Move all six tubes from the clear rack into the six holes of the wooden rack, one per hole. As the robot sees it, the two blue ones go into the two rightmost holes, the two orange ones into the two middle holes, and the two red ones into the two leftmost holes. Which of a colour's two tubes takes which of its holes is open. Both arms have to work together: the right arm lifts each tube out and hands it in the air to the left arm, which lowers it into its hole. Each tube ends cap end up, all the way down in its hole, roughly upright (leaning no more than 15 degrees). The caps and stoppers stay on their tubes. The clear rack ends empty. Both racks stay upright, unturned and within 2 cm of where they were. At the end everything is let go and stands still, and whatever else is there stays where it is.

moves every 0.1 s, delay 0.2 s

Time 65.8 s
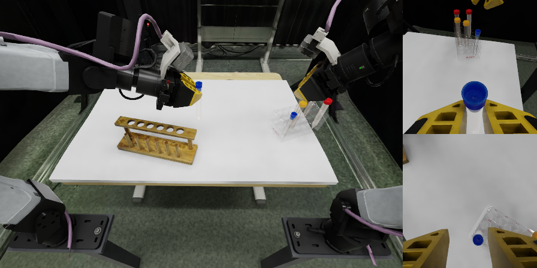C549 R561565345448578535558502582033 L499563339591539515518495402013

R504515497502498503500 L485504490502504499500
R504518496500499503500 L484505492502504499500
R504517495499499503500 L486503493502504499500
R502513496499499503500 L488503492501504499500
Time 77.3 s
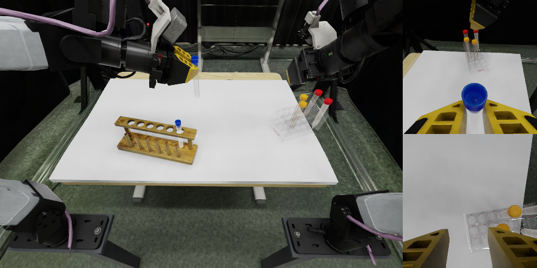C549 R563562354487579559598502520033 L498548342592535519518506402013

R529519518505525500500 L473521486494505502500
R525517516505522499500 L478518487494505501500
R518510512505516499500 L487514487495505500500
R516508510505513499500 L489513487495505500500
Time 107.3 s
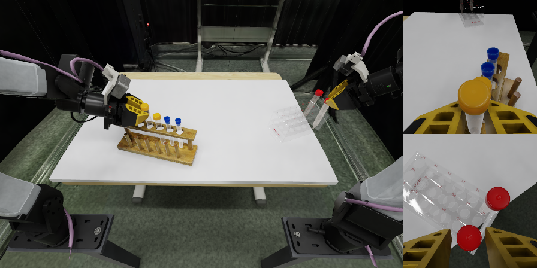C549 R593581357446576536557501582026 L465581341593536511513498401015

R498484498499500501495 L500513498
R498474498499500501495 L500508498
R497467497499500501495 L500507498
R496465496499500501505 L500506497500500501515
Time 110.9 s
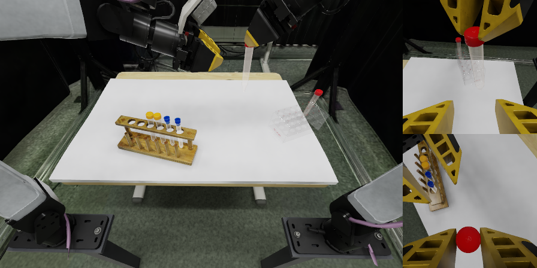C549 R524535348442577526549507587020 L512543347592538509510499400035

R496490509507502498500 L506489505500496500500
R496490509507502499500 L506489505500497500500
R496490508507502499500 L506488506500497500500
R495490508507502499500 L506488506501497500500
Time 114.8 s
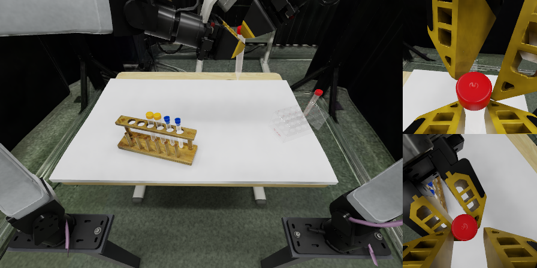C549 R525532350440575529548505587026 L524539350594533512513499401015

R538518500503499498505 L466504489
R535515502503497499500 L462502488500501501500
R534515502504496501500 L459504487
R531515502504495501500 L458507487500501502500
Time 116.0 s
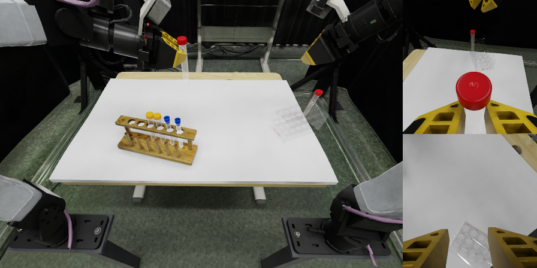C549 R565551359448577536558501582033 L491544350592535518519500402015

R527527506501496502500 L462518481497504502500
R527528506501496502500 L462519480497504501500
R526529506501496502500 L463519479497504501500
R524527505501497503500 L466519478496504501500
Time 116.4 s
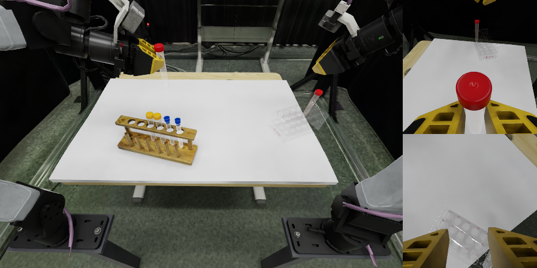C549 R576559363448577537559501581033 L478548350591536520521501402015

R515520502501497503500 L477514478496505500500
R510518500500497503500 L482512478496505499500
R507516499500497503500 L484511479496505499500
R507517499500497504500 L484511481496504499500
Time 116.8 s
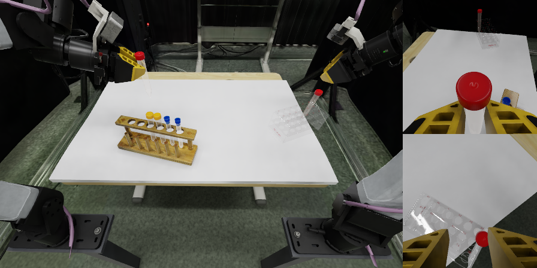C549 R586566366449577538559500581033 L468552349590538521522501402015

R507516498499498504500 L486511482496504499500
R504515497499498504500 L490509483495504498500
R501512497499498504500 L492508485495503498500
R500511497499498504500 L493507486494503497500
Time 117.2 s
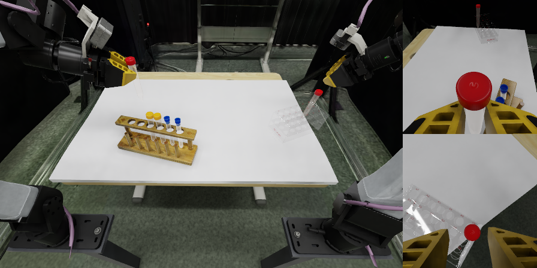C549 R590570367449577538559499581033 L462554347590539520521503402015

R500511496498498504500 L494506486495503497500
R501511496498498504500 L494505487495502497500
R500510496498499504500 L495504487495502497500
R498507496499499504500 L497502487495502497500
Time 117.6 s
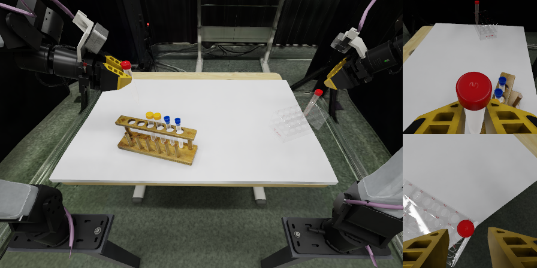C549 R592572368449577538558498581033 L459556347590540520520503402015

R496505495499499504500 L500502488494502497500
R495505495499498504500 L501501488494502497500
R494505494498498505500 L501501489494502496500
R494505494498498505500 L501500489495502496500
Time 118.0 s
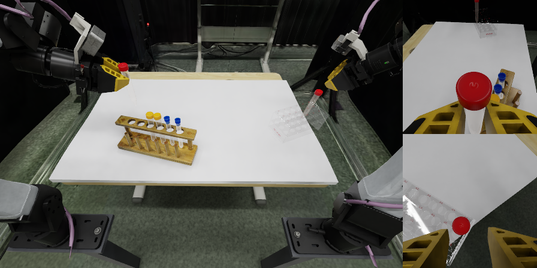C549 R593573368450577538558498581033 L458556346589540520520503402015

R494505494498499505500 L501500490495502496500
R495504494498499504500 L501500491495502497500
R496503495498499503500 L501501493496501498500
R497501497 L501501496
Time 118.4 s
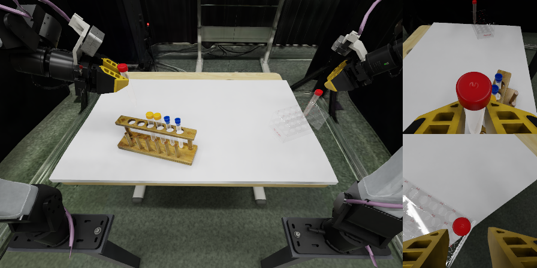C549 R593574368448576538558499582033 L458556345590539518519501402015

R498501498
hold
hold
hold
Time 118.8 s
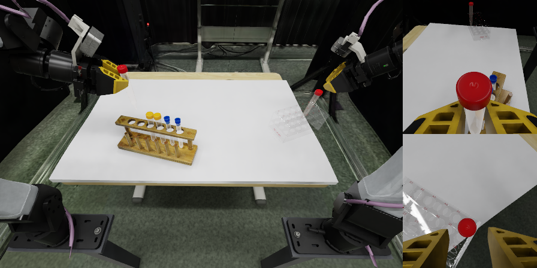C549 R592574367446576537557501582033 L458556344591538516518498402015

hold
hold
R498503502 L499509501501500500500
R495506503 L498517503502500500500
R493512505 L498527503
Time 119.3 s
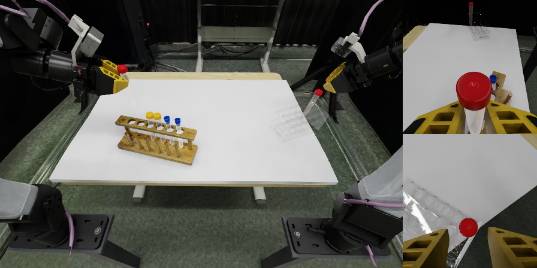C549 R592574367446576537557501582033 L459557344591538516518498402015

R492517507 L499533504503500500500
R494517508 L499532505503500500500
R496516507 L499527506504500500500
R500509507 L499522507505500500500
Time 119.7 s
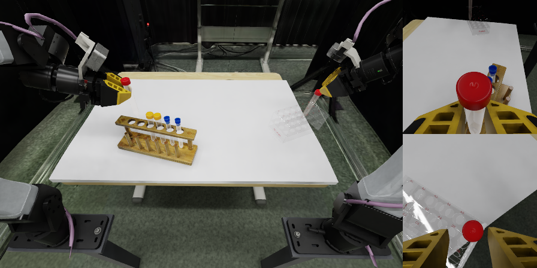C549 R590578367445576535557503582033 L458565342591538516519496402015

R500504506 L500522507505500500500
R500500506502500498495 L500525506504501500500
R500500505501500499495 L500526506504501500500
R499500504 L500527506504500500500
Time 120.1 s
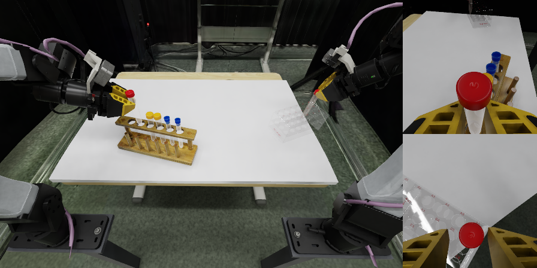C549 R590581367445576536557503582033 L458573343591538516519497402015

R499500504 L500527505504500500500
R499499504501500499486 L500527504503500500500
R500499503501500499486 L500526503501500500500
R500491500499501499492 L500517503
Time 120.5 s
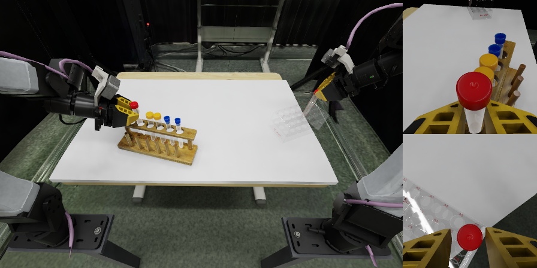C549 R589582367445576536557503582026 L458583343591538516519497402015

R500484498498501500495 L500508503
R501475498499500500495 L500502504
R501470498499500499495 L500503503
R500468496499500500505 L500502502501500500515
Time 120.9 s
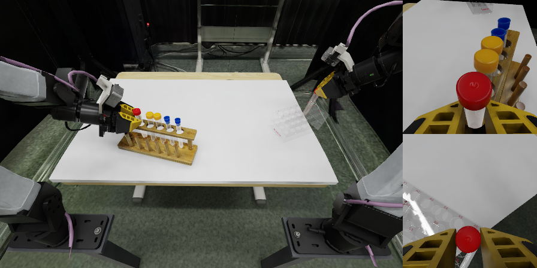C549 R589580368445575536557503582020 L458587343591538516519497402015

R500468495 L500502501500500500516
R499468494 L495497499500501500521
R499467494498499500500 L491492498499501500511
R500464494 L495479500500501500506
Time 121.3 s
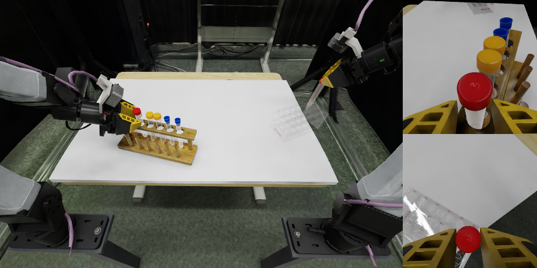C549 R590571369445575536557502582020 L458588343591538517519498402031

R500462494 L504467502
R488466493497500500500 L520459504502503500500
R476469491497501500500 L532453505502503500500
R463476489497501501500 L537457507500502500494
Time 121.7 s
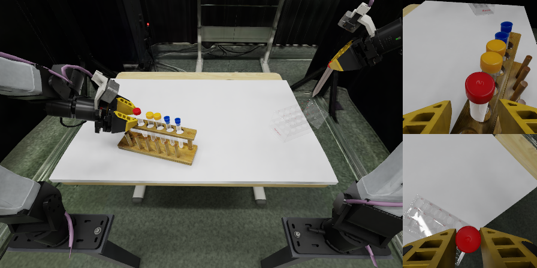C549 R590559370446575538557500582020 L457584344591538517519497402039

R458475488 L534463511500499501494
R459473486501502498500 L529469515500497502500
R461475486501503497500 L529470517502496502500
R463479489501503497500 L530468518503496502500
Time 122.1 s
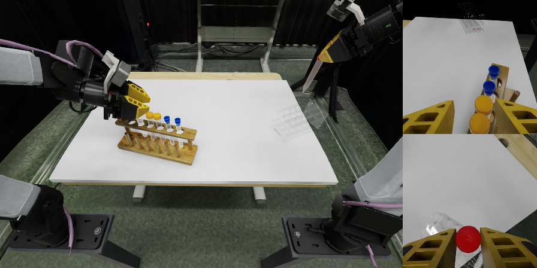C549 R578553369443575533555505583020 L468573343593536510512496401035

R463482491500503497500 L531467518504496502500
R478487493501504497500 L521473516505495502500
R478486494501504497500 L521475517505495502500
R476485493502504497500 L523477517504496502500
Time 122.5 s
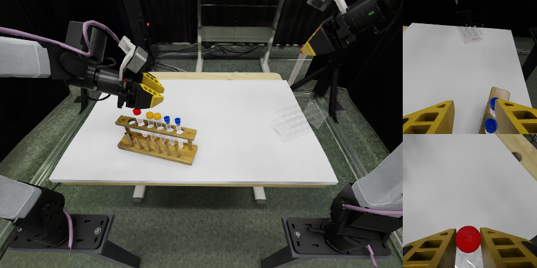C549 R563548365442575532553505584020 L478566345592537508511494401034

R468482493503504497500 L530472518504497501500
R476483493504503497500 L523477516505497501500
R478482494504504498500 L522478516504496501500
R477483495504504498500 L524477516504496501500
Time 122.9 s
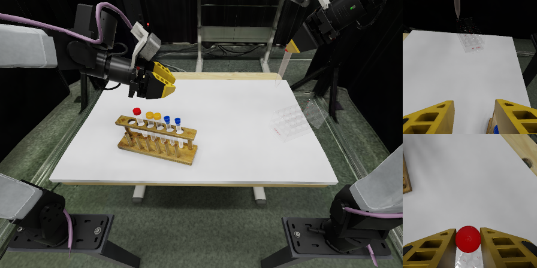C549 R552545363443576530553506585020 L486560347592538508510495401034

R470482495504504497500 L531472517504496501500
R476482496505503497500 L524477514504497500500
R478478497506504498500 L523477515504496500500
R477474499507504498500 L524476515504496501500
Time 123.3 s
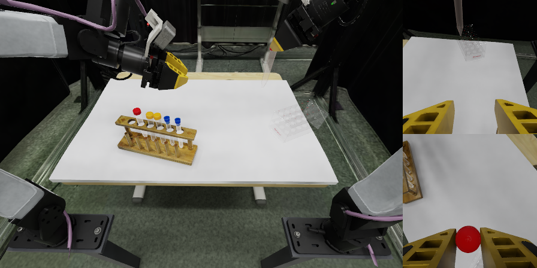C549 R541544361443578527552508585020 L494555349592538507509495401034

R470471498508504498500 L531471517505496501500
R477475498508503499500 L524476512504497501500
R481479501506504499500 L519479511503496501500
R485482503506504499500 L515483511502496501500
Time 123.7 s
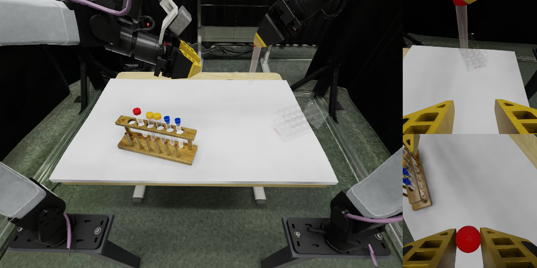C549 R530540358443578527551507586020 L502550351592538507509496400034

R483480504506503499500 L516482511503496501500
R481485502505502499500 L516482510503497501500
R487490505504503498500 L512484508503497501500
R492493505503503498500 L509485509503496501500
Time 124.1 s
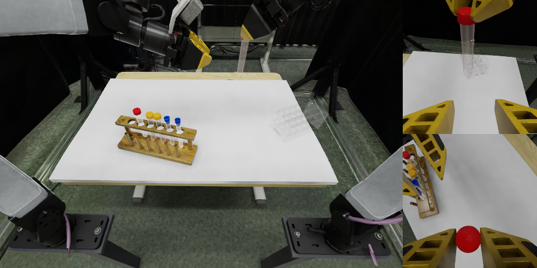C549 R523535356443577529550505586020 L507546353592538507509496400034

R494492505504503499500 L507487508503496501500
R496491504504502499500 L507487507503496500500
R496491504505502499500 L507487507503497500500
R495490505505501499500 L507487507503497500500
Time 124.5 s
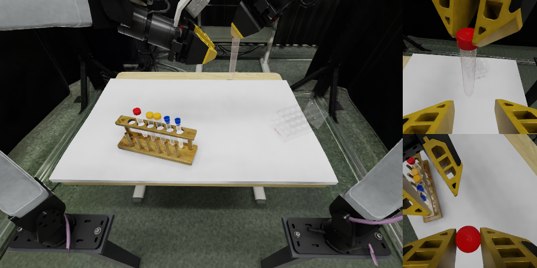C549 R519535356443577528550505586020 L509543353592539507509496401034

R495491505505501499500 L507486508504497500500
R496491505505501499500 L507486507504497500500
R499492505505502499500 L505488506504497500500
R501493506504502499500 L504490506504497500500
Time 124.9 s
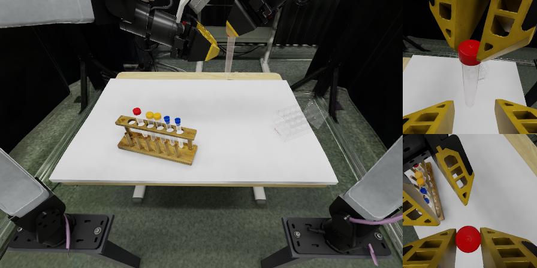C549 R516534355443577528549505587020 L511542354592539506509495401034

R503493506504502499500 L503492506504497500500
R503493506505502499500 L503491506504497500500
R504494506504502499500 L503491507504497500500
R504494505504502499500 L503491506504497500500
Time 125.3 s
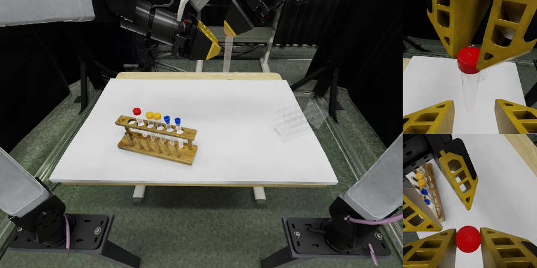C549 R515533355443577528549505587020 L511541354592539506509495401034

R503494505504502499500 L503492506503497500500
R502495504503502500500 L502496504
R501496503 L501498503
R500496502
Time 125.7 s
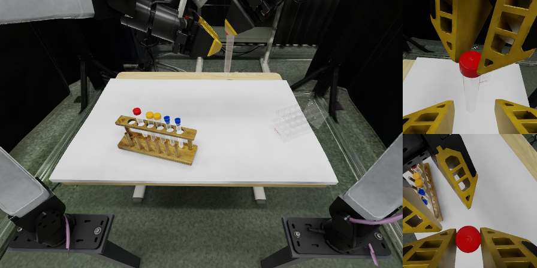C549 R516533356444577530550503587020 L512540355592539509511498401034

R500496501
R500496501
R500497500 L500498500
R500497500 L500498500
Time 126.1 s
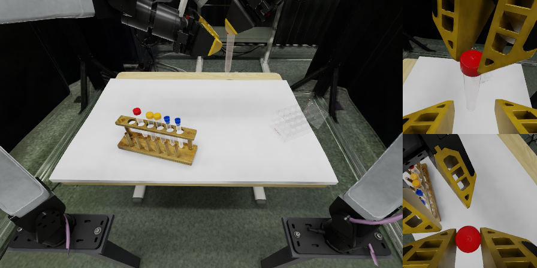C549 R516533357445577531551502586020 L512540355591539510512498401034

R500498499
R500498499
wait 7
L504500501501501500500
L507500502
L513501503503501499500
L518503503504502500500
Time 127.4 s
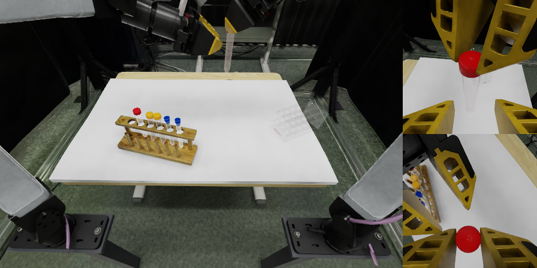C549 R516532357444577532551501586020 L512539356592539511512499401034

L518503502504501500500
L516502504503500500500
L509501504
L505500504
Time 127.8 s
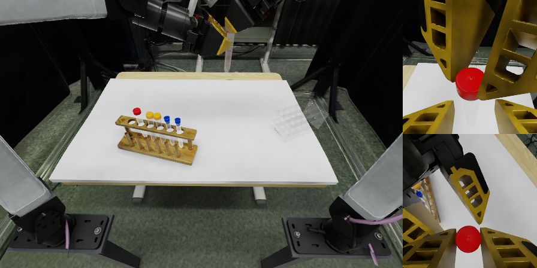C549 R516532357444577532551501586020 L517540356592538509509501400034

L502500503501498501490
L501501502501498501490
L501502502500498501494
L501503501
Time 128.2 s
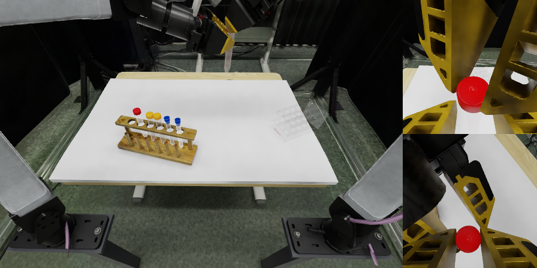C549 R516532357444576532551501586020 L519539357592537509509502400028

L500502501
L500502500
L500502500500500500485
L500502500500500500485
